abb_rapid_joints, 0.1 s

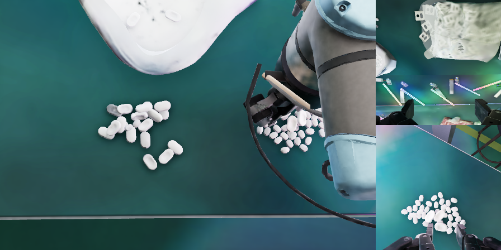R joints 94 -92 141 -138 -90 -24, 330 -146 32, -1 0 -100, -48 88 0, 38. L joints 72 -126 112 -102 -82 -17, 371 362 418, 47 0 -88, -1 100 0, 87. Camera 96 41 790, 27 -8 -96, 0 -100 9
T_ROB_R: MoveAbsJ [94.4,-92.4,140.7,-138.0,-90.2,-24.1], vmax, fine, tool0;
T_ROB_R: g_MoveTo 38.2;
T_ROB_L: MoveAbsJ [72.0,-126.5,112.0,-102.2,-81.9,-16.6], vmax, fine, tool0;
T_ROB_L: g_MoveTo 87.2;

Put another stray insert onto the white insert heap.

T_ROB_R: MoveAbsJ [94.0,-91.9,140.4,-138.4,-90.2,-24.5], vmax, fine, tool0;
T_ROB_R: g_MoveTo 37.7;
T_ROB_L: g_MoveTo 87.3;
